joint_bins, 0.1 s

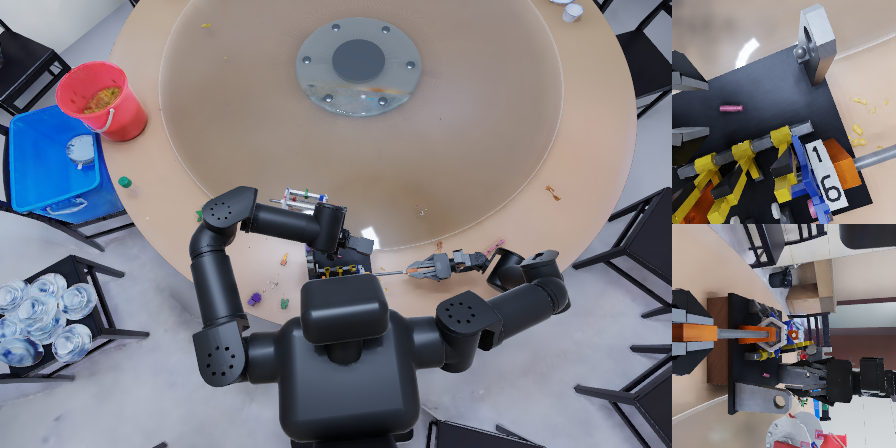R joints -58 -70 129 -78 -53 -67 42, 219 -253 112, -1 97 -25, 100 1 0, 14. L joints -93 15 -111 -116 58 71 -21, 312 6 120, 0 0 -100, -94 34 0, 34. Camera 10 4 1258, 33 -1 -94, -9 -100 -2

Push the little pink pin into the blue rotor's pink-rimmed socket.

128 128 128 128 128 128 128 0 129 128 127 129 127 127 128 78
